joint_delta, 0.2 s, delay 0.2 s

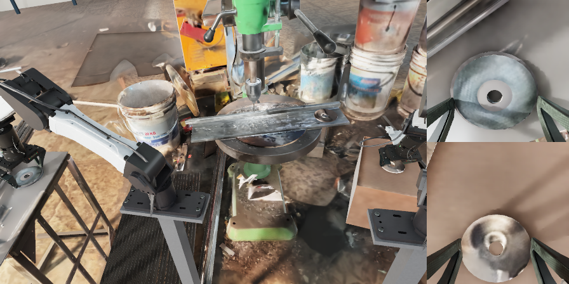R joints -16 179 122 -15 -10 -29, 525 -404 244, 33 9 -94, 25 -97 0, 82. L joints 80 152 126 -54 0 0, 95 818 475, 3 18 -98, 99 -17 0, 98. Camera -413 4 1065, 75 24 -61, 22 -97 -11

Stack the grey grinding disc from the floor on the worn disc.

R495412378528486478485 L493394425462556533501
